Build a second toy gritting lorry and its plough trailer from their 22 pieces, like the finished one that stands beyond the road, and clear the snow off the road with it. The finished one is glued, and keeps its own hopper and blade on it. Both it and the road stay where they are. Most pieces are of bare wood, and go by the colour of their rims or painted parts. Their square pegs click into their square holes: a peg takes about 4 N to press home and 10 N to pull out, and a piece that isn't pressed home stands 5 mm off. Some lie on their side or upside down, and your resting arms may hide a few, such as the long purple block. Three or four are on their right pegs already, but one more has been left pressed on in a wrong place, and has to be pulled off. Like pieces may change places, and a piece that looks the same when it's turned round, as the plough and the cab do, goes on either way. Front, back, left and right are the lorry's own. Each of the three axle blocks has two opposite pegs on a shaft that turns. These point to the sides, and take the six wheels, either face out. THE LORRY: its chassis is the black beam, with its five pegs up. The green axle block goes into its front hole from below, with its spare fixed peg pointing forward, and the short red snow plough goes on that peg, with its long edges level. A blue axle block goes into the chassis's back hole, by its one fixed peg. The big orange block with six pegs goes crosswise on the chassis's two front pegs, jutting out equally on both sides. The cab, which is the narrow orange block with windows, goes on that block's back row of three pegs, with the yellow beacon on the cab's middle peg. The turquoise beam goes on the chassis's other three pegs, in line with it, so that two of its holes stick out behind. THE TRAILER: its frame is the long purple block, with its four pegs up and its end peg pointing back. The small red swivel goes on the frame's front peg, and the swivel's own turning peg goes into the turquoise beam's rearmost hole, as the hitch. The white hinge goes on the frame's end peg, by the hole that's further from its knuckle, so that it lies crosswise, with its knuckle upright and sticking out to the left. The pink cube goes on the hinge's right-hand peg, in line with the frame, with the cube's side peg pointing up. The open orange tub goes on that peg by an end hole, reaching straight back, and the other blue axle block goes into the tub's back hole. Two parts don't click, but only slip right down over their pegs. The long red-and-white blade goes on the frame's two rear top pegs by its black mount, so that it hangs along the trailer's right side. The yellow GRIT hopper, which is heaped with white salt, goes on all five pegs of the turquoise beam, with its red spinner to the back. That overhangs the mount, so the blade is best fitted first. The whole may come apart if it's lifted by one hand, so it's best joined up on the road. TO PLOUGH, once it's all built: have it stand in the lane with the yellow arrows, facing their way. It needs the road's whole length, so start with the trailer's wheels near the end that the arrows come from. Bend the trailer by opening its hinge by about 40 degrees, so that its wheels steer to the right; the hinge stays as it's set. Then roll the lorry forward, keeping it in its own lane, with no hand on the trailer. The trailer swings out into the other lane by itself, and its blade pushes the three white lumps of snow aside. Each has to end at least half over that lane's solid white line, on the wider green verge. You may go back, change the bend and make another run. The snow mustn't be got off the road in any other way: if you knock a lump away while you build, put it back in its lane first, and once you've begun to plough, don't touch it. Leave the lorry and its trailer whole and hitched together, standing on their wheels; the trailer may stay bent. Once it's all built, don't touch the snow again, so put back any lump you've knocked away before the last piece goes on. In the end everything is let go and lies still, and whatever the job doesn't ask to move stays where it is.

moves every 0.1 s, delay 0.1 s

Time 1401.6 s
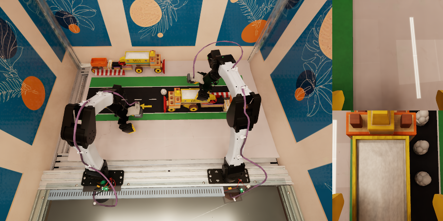C560 R541693396451587506501493600092 L461723359549586484501481402092

R538496495497499492500 L505491530512483517500
R541501496498499490493 L506490530513483514500
R544503499500499488493 L507488531514482513500
R547505501501500487500 L509486531516483512500
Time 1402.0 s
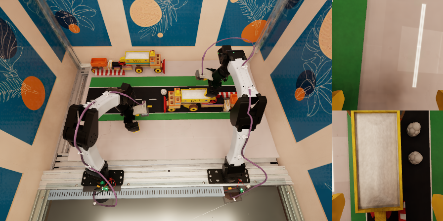C560 R553692396459591508502492600086 L464724362535593491517484403092

R550506501501500486500 L511483532517482510500
R550505500500500486500 L512482533518481509500
R549505499500500486500 L513481534519481508500
R550507498498499486500 L515479534520481506500
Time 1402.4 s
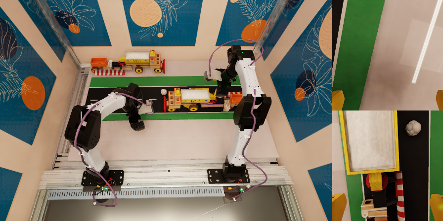C560 R568693398471595511505490599086 L467724363524597499531491405092

R550510497497499486500 L516478534521480505500
R549512496496499486500 L516477534521480504500
R549517495493499487500 L518475535523479503500
R549521494491499487500 L520474536524479502500
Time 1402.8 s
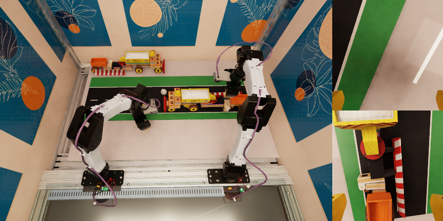C560 R582694397483598513506488599086 L471723366515598509545501411092

R544523493490498488500 L519474534523480500500
R543529492488498489500 L522473535525478499500
R543535491486498490500 L525472535526475498500
R537539491486498492500 L530471534528473496500
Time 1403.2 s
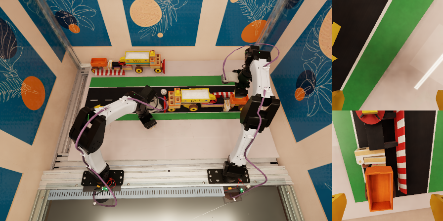C560 R594695396494599511506489599086 L476721368508597522558514420092

R531540492486498494500 L533471533529472494500
R519539493488498496500 L532473531529472492500
R511541495490497498500 L532474530529471490500
R508538497491498499500 L533475528528471489500
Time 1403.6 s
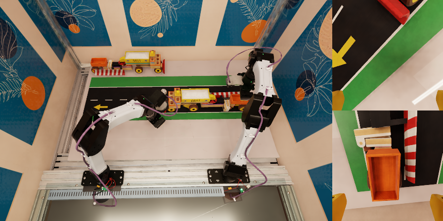C560 R600700394499600505506495600086 L485718369503592539573525436092

R507531500493498499500 L534475527528472487500
R507524502494498499500 L535474524529473485500
R507524500494498500500 L535473522529473483500
R506524498493498500500 L535472519529474481500
